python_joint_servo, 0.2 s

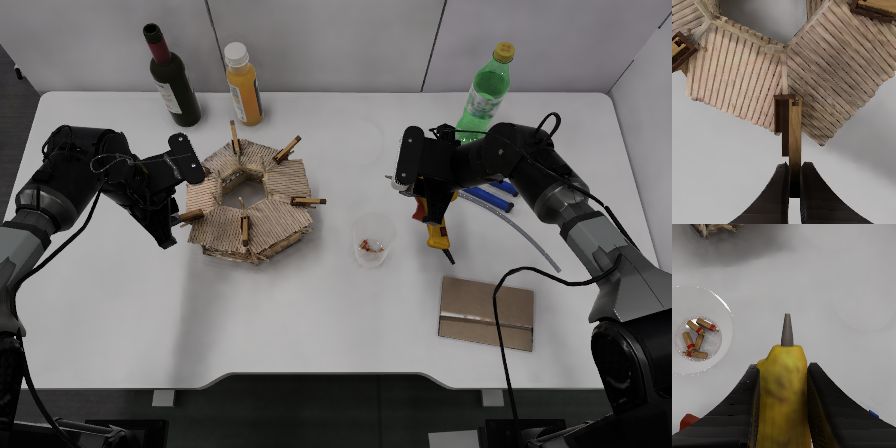R joints 16 101 -76 24 49 -79, 380 -121 178, 28 44 -85, 96 -19 21, 23. L joints -8 91 -69 -4 63 54, 324 242 164, 12 -9 -99, -88 -46 -7, 6. Camera -5 -8 859, 42 0 -91, 1 -100 0
right.servo_j([0.281, 1.768, -1.325, 0.425, 0.864, -1.375])
right.gripper.move(0.023)
left.servo_j([-0.135, 1.584, -1.213, -0.074, 1.098, 0.951])
left.gripper.move(0.006)

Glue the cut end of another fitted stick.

right.gripper.move(0.000)
left.servo_j([-0.120, 1.598, -1.213, -0.060, 1.090, 0.959])
left.gripper.move(0.000)
